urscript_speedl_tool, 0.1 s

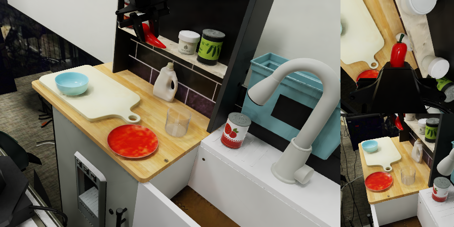R -19 163 512, 28 95 14, 87 -31 39, 21. Camera 331, 9 56 83, 99 -16 0

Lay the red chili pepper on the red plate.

speedl(in_tool([-0.001, 0.000, 0.006, 0.23, -0.20, -0.01]), a=5)
rq_move(255)
